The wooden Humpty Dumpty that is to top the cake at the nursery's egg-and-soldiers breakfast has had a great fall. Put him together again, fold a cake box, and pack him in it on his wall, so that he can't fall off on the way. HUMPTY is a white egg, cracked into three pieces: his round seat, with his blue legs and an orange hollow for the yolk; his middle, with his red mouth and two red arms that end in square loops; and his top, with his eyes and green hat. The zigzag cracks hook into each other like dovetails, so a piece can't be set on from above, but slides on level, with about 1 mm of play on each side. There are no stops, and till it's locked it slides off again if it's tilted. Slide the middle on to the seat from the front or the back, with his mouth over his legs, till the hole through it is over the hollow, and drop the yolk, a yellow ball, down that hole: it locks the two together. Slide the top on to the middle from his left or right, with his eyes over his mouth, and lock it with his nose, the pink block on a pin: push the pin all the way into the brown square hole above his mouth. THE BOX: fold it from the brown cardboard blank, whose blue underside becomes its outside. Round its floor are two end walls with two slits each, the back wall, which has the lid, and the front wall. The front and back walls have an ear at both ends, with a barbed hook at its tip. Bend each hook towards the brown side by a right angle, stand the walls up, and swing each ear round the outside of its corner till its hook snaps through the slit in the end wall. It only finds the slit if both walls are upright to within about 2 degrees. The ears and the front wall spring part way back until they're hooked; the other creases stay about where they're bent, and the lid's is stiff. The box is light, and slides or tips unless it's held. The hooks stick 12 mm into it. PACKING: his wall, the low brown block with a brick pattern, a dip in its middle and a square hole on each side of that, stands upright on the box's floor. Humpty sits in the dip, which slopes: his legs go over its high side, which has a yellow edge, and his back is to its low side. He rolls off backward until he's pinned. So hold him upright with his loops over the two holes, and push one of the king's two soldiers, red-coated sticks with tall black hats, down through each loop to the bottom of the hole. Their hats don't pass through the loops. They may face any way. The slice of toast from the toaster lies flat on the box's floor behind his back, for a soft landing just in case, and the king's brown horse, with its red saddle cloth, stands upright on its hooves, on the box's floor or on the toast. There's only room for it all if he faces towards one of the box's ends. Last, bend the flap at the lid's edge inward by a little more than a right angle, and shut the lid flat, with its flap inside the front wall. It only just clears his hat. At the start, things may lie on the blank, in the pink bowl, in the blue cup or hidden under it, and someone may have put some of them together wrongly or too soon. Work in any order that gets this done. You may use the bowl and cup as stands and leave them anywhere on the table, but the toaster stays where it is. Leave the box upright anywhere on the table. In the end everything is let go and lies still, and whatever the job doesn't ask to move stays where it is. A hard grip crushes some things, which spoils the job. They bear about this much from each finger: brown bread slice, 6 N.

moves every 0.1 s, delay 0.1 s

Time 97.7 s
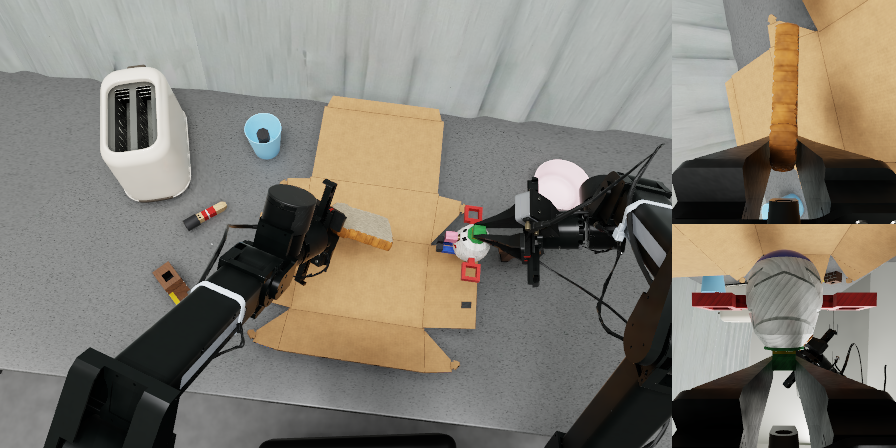C567 R555687322408536515484501401018 L509698329550567554472572436015

L526544491499496489500
L526544491499496489500
L523537493500496490500
L519532495501496491500
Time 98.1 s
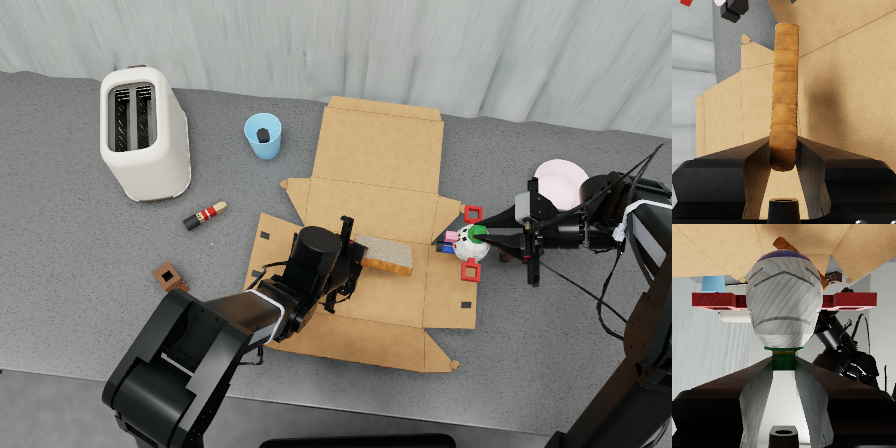C567 R555687322408536515484501401018 L517716324555564553481571432015

L514520499502497493500
L510514499501498495500
L505504501501498497500
L501499502
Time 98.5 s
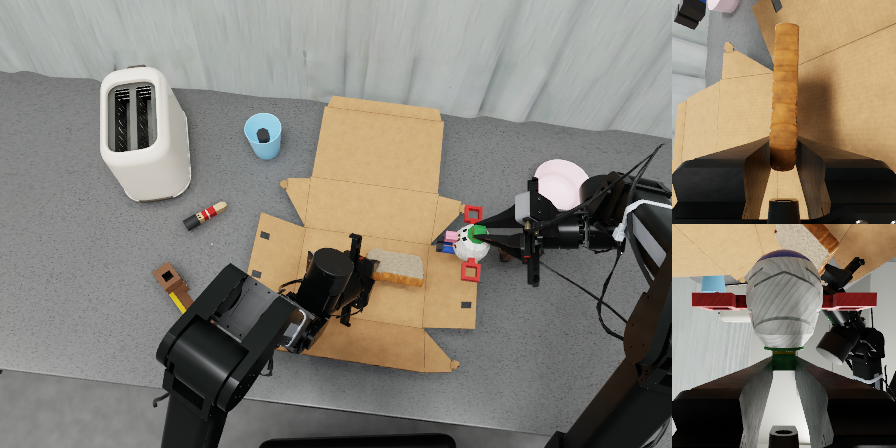C567 R555687322408536515484501401018 L523726322559561553488572431015

L499497503
L499497503
L499498503
L498498502
L499498502
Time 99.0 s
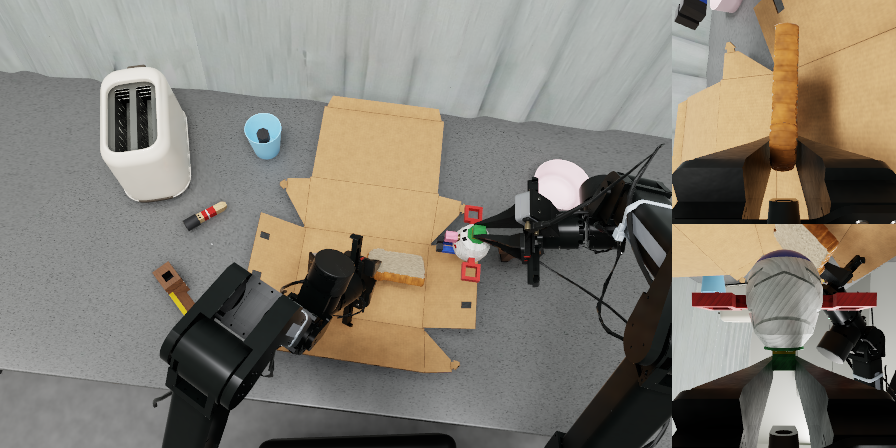C567 R555687322408536515484501401018 L523725322559560554490572431015

hold
hold
L499503501
L500507501
L500510500
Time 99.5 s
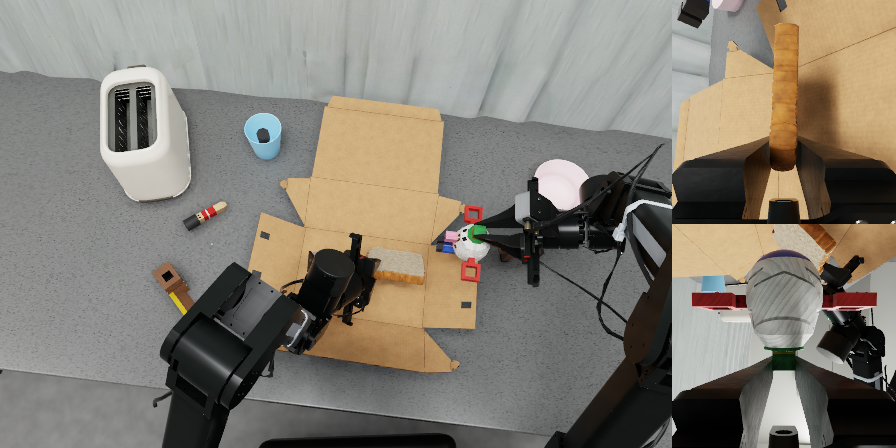C567 R555687322408536515484501401018 L523726323559559555490573432015

L500507499
L500505500
L500506500
L500509500
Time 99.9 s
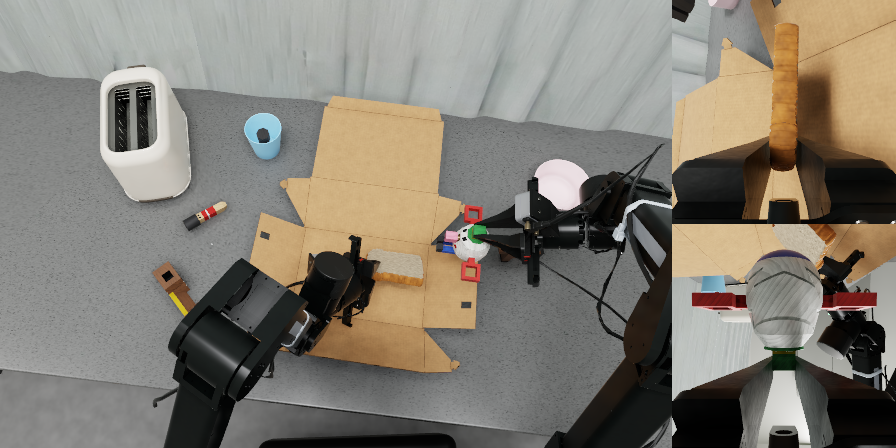C567 R555687322408536515484501401018 L523728323559560555490573432015

L501508501
L501504501
hold
L500502499
